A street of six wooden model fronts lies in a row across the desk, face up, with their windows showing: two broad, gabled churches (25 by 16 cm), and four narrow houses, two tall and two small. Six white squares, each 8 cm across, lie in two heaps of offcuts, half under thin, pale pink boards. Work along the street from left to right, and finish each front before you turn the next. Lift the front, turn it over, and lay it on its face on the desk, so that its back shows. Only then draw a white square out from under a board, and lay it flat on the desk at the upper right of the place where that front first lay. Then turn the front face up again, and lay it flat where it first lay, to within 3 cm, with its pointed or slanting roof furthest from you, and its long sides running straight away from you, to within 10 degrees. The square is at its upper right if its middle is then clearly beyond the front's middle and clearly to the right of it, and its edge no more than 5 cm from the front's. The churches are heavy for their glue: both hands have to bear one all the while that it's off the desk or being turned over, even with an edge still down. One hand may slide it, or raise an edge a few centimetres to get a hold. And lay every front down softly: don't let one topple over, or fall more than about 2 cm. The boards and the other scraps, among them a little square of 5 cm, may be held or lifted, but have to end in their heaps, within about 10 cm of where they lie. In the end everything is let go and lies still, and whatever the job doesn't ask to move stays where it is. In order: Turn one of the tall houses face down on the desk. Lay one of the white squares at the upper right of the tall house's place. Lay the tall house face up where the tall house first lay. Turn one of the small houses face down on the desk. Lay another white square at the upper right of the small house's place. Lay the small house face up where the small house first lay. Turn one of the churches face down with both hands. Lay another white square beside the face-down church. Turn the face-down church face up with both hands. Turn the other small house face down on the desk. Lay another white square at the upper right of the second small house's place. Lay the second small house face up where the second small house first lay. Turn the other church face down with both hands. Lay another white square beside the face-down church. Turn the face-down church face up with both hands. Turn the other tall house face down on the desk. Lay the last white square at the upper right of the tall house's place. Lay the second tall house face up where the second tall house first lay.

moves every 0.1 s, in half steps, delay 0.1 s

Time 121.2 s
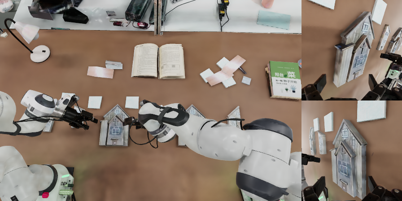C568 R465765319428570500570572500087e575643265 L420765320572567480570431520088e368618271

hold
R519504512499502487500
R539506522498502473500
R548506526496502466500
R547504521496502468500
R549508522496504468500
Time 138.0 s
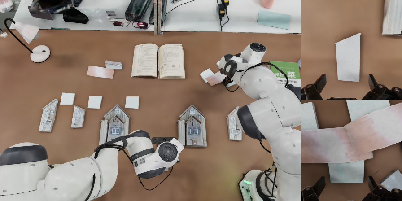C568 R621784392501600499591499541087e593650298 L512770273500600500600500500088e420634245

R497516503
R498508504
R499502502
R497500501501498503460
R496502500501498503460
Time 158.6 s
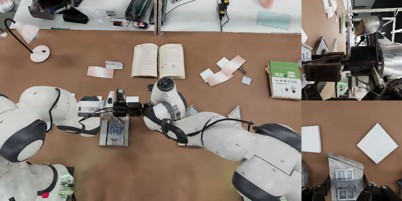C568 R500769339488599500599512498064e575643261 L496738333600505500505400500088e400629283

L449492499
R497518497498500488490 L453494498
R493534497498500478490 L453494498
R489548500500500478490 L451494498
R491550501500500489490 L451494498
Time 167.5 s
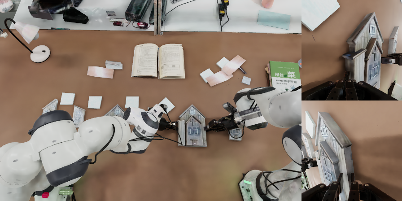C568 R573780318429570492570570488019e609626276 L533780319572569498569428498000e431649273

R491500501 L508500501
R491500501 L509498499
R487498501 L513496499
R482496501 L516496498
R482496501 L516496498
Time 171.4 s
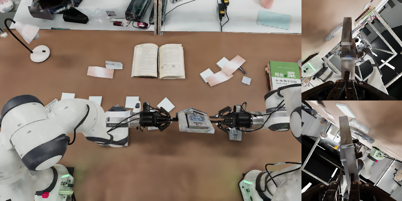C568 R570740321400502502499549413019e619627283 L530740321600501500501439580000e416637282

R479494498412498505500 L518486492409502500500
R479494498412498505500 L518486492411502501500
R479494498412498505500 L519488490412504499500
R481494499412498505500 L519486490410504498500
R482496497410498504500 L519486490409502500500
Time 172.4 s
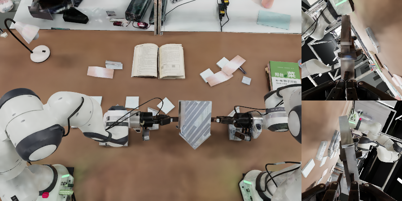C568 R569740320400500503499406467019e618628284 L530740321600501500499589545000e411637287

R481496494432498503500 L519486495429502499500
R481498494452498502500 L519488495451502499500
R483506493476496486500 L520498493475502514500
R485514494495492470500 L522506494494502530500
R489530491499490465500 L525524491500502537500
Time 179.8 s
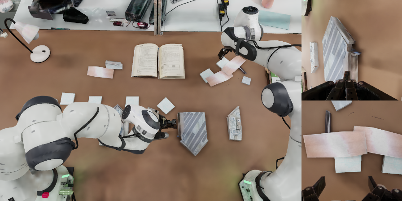C568 R613770433500600499423499437087e625666320 L530770319567574500426567500000e421642282

R502544501
R502546501
R502542501
R501536503
R501524503
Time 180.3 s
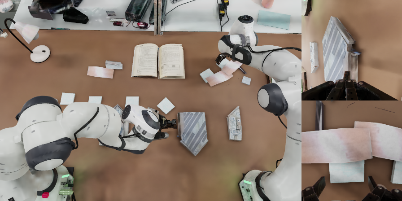C568 R613782433500600499423499437087e625671322 L530770319567574500426567500000e421642282

R501520503
R501514503e488508502
R501512503e487506501
R497506501
hold
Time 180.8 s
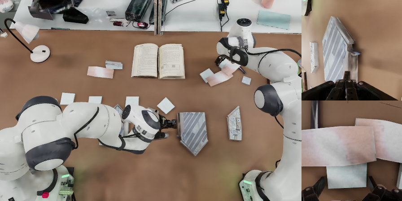C568 R613787433500600499423500437087e623674323 L530770319567574500426567500000e421642282

R504498502502500501460
R502498501502500501460
R498500499500500500460
R498500499499500502460
R499492502508500507460
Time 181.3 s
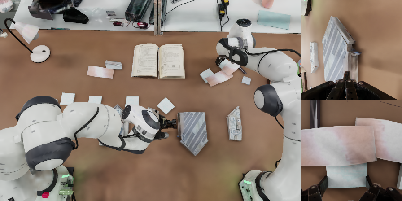C568 R613787433500600500423500437077e624673322 L530770319567574500426567500000e421642282

R500484500517500516460
R502476496526500521490
R500472494529500525490
R493476501529500525490
R489480506529500525490
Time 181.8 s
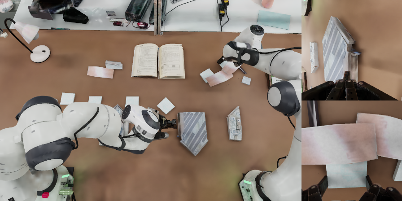C568 R613782434484597519422500437077e630662319 L530770319567574500426567500000e421642282

R480482518528498522490
R475484524524498521490
R467490534513500512490
R464498541
R471500529
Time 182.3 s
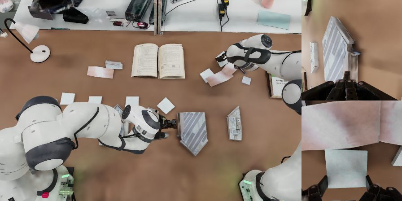C568 R608778440470588536423499437077e638660318 L530770319567574500426567500000e421642282

R481488525
R491476522
R487454521
R487448510
R500468500
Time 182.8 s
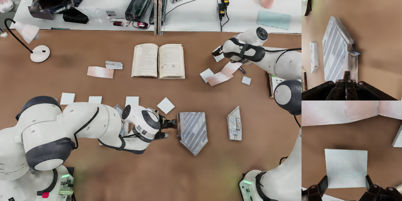C568 R602772447470588536423500437077e634663319 L530770319567574500426567500000e421642282

R503490497
R503508499
hold
hold
hold
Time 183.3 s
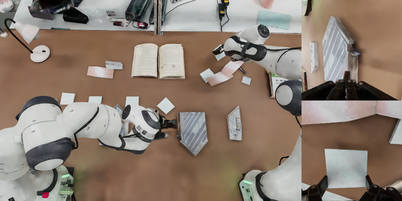C568 R603769446470588536423500437077e633660318 L530770319567574500426567500000e421642282

hold
R492500477498496495490
R484500455497492492490
R478500442495492491490
R483500446497492490490
R486504449497492490490
R485504446497492490490
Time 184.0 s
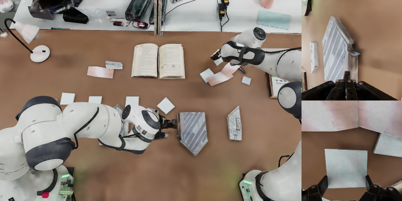C568 R598770435474591531428503431077e631653314 L530770319567574500426567500000e421642282

R485502446495490491490
R485502446495490491490
R484502448495492491490
R485504446497492490490
R482502448497492490490
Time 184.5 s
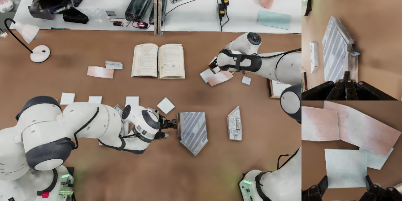C568 R593770421478594525435505425077e627646308 L530770319567574500426567500000e421642282

R485502446497492492490
R486502449495490491490
R486502449495490491490
R484502448495492491490
R483500446495492491490
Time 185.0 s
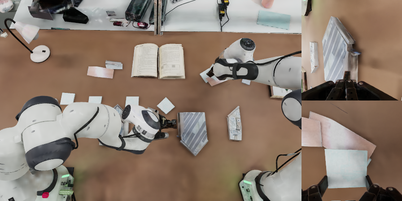C568 R588771407483597520442506419077e623640302 L530770319567574500426567500000e421642282

R485500446495490491490
R484500448496490494490
R486502449496492494490
R485504446494490493490
R482502448495490491490
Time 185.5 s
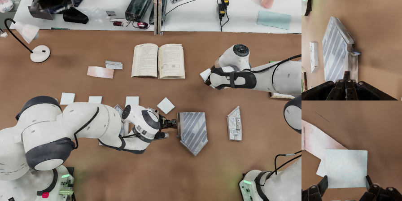C568 R583772393488598514450506413077e620636297 L530770319567574500426567500000e421642282

R484500448495492491490
R486500449494492493490
R484502448494490493490
R483502450494490493490
R482502448494490493490
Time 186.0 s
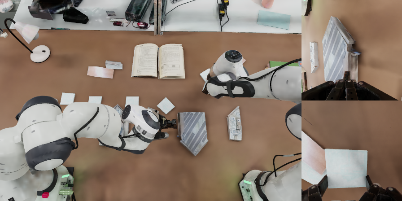C568 R578772380493600507459504409077e618632291 L530770319567574500426567500000e421642282

R484500448494490493490
R484500448494490493490
R482508448493492495490
R483514450495492496490
R490532466497494497490
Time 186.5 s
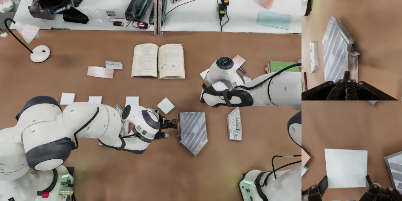C568 R573773366499600501468501405077e615630287 L530770319567574500426567500000e421642282

R492544477497496497490
R497548492
R499540502
R500526504
R499520502
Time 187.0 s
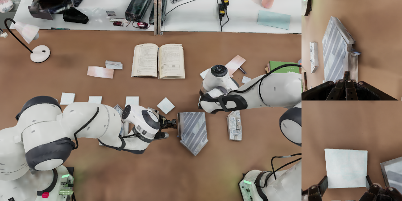C568 R572783361500600499471499404077e613633291 L530770319567574500426567500000e421642282

R499516502
R501512503
R501506503
R499502502
R499502502502500501514
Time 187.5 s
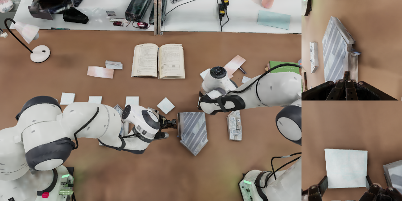C568 R572786361500600499471499404077e612635293 L530770319567574500426567500000e421642282

R499502502502500501511
R502502501500500500511
R502500501500500500506
R499454502
R500410500
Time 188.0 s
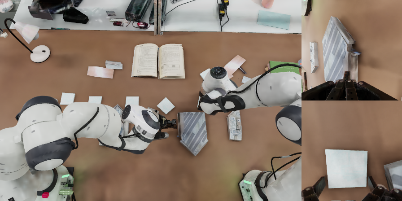C568 R572785362500600500470500404087e612634292 L530770319567574500426567500000e421642282

R500424494
R501478492
R499522497
R498510504
R501492503
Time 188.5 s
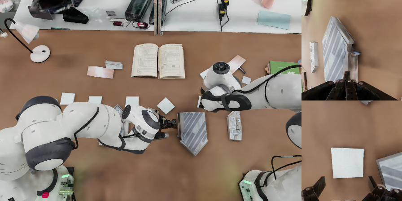C568 R572776362500600500470500404087e615630287 L530770319567574500426567500000e421642282

R501496498
hold
hold
hold
hold
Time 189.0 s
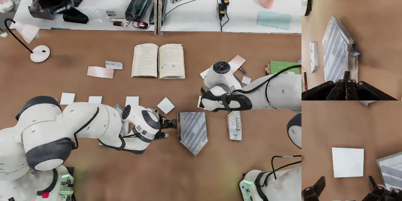C568 R572775362500600500471500404087e615629286 L530770319567574500426567500000e421642282

hold
R502498484497514507500
R506496470496528516500
R512492460497530518500
R510492459495530517500
R504494458493530517500
R504494463492530519500
